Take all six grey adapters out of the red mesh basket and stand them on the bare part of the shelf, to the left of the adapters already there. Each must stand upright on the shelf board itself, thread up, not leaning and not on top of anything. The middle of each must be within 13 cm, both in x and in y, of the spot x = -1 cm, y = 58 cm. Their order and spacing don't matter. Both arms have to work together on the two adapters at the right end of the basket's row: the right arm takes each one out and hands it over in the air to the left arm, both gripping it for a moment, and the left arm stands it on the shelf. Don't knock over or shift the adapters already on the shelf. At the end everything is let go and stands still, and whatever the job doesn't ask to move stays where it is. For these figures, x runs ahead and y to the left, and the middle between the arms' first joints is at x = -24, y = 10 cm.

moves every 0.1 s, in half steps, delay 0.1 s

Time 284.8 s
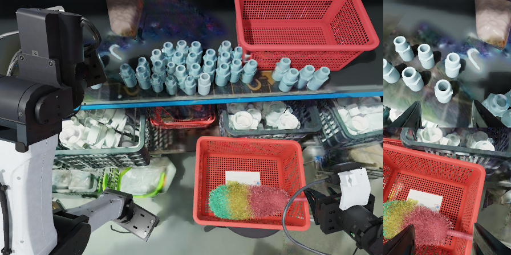C565 R571635275484571568598500522050 L440595332469557576593501538044

L499514494
L502496502
L502494502
L502494502
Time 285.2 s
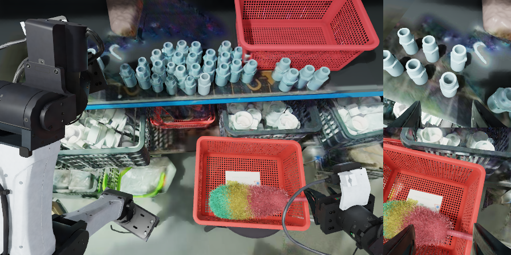C565 R571635275484571568598500522050 L439598330467558574592502539044

L504496501
L504496499
L504496499
L504496499
L504496499
L504496499
L504496499
L504496499
L502496500
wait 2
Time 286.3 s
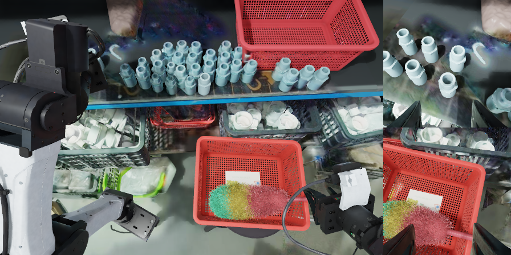C565 R571635275484571568598500522050 L439597330467558575592502539044

hold
hold
hold
hold
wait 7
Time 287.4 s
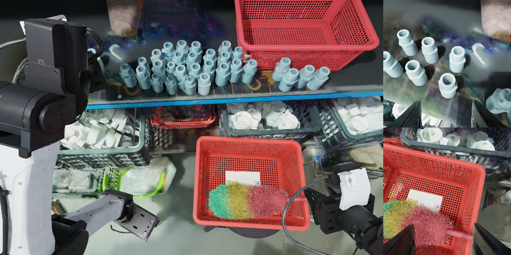C565 R571635275484571568598500522050 L439597330467558575592502539044

done
